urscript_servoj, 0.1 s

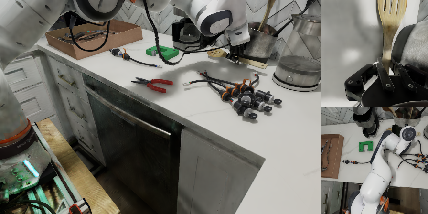R joints -6 53 -13 -62 28 143 60, 869 -192 28, 50 3 -86, 86 1 50, 22. Camera 37 -607 392, 54 61 -58, 75 -67 -2
servoj([-0.1032, 0.9291, -0.2238, -1.0794, 0.4901, 2.4914, 1.0433])
rq_move(188)

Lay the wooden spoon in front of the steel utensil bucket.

servoj([-0.1207, 0.9369, -0.2025, -1.0583, 0.4914, 2.4831, 1.0352])
rq_move(244)
